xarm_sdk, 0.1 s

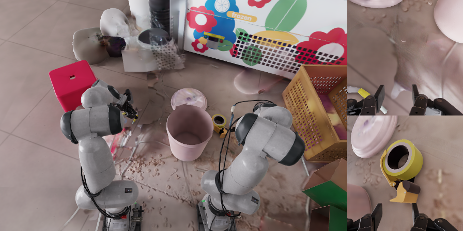R 425 -430 125, 39 51 -77, 5 -84 -53, 50. L 562 221 124, -7 -53 -84, -94 -24 23, 47. Camera -186 2 1274, 54 -3 -84, -3 -100 2
right.set_servo_cartesian([425.4, -429.8, 125.4, -145.2, -20.9, -10.8])
right.set_gripper_position(475)
left.set_servo_cartesian([561.6, 220.5, 123.7, 165.0, -29.0, -68.2])
left.set_gripper_position(446)

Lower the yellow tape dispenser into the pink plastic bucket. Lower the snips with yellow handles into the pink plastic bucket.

right.set_servo_cartesian([443.4, -423.5, 114.9, -160.8, -10.5, -16.2])
right.set_gripper_position(479)
left.set_servo_cartesian([619.9, 278.4, 88.0, 174.3, -10.4, -69.4])
left.set_gripper_position(439)
